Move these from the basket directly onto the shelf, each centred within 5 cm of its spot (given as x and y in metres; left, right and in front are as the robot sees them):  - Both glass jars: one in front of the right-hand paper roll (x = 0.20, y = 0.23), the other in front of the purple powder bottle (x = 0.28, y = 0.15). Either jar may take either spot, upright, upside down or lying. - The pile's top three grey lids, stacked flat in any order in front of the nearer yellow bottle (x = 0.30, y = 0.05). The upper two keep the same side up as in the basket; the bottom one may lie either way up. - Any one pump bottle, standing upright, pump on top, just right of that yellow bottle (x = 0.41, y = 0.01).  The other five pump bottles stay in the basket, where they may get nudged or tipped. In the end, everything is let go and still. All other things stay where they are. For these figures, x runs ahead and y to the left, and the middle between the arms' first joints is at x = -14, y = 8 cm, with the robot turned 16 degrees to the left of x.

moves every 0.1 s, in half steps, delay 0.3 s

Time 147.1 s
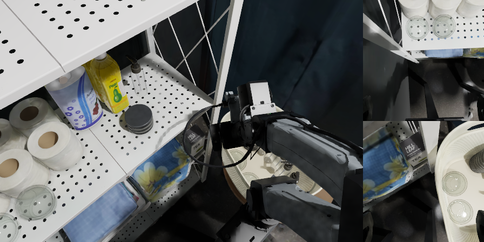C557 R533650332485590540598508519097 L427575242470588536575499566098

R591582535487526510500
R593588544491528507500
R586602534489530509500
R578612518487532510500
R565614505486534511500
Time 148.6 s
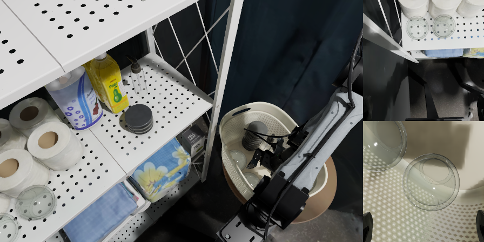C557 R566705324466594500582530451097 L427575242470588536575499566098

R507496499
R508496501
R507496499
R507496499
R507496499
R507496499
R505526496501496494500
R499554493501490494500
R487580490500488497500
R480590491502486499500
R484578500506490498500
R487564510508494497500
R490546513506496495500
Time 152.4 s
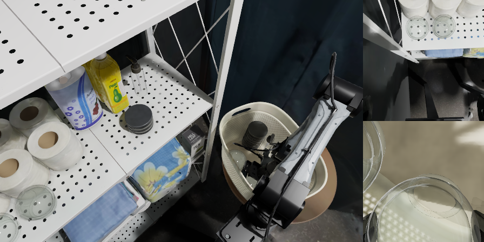C557 R561726323466594500584531455088 L427575242470588536575499566098

R525366529508498491500
R524340537513498490500
R520334535513496490500
R501336524509496493500
R486336514503496495500
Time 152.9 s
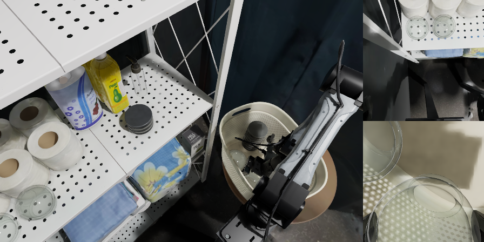C557 R563713324468595502585529456088 L427575242470588536575499566098

R462340504
R453342502497500502500
R430352489494502505500
R409360475489504509500
R385376461487506513500
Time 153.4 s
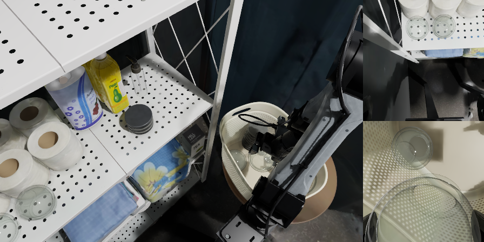C557 R563681332475596511589527463088 L427575242470588536575499566098

R373388452486510514500
R365402449487514513500
R362412448486516511500
R362422448487520510500
R365428451487524510500
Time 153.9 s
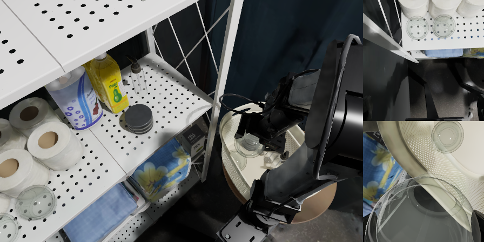C557 R544655331474596510590528467088 L427575242470588536575499566098

R366432456489528509500
R367432467493530508500
R363432481499532506500
R359432489503532508500
R354438493503532508500
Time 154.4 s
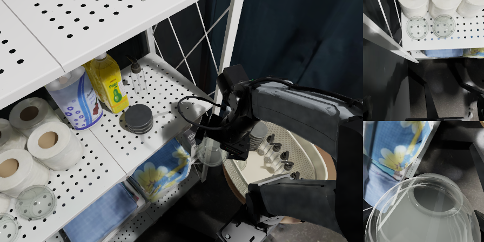C557 R515643318471596500590528467088 L427575242470588536575499566098

R350446494503532508500
R347452496505532509500
R342454497507530512500
R341460499510528515500
R342466497510526515500
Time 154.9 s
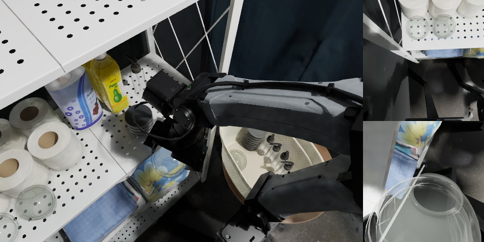C557 R487636309473596496589523461088 L427575242470588536575499566098

R345474498508524517500
R347478496508520517500
R354484499506518518500
R358486498506516518500
R390492506508514517500
